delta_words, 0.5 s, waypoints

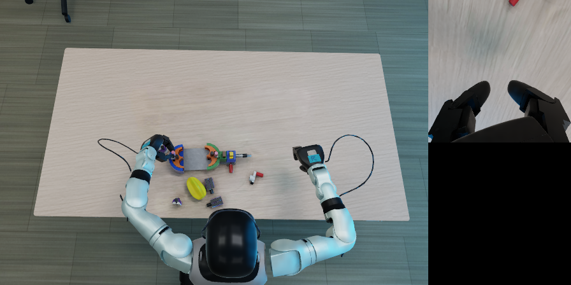R 329 1053 251, -1 100 1, -42 -2 91, 23, tips -11 66 126, -10 97 124, -47 42 56. L -149 1090 292, 66 72 -21, -1 29 96, 10, tips 9 71 124, 9 90 127, 46 40 54. Camera 1200, 1 95 30, 100 -1 0

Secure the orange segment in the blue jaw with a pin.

R right 0 tipaway 0 open 5t500500500i500500500m500500500 L left 2 down 11 near 3 tipnear 2 cw 2 tipleft 3 close 10t500499500i500500500
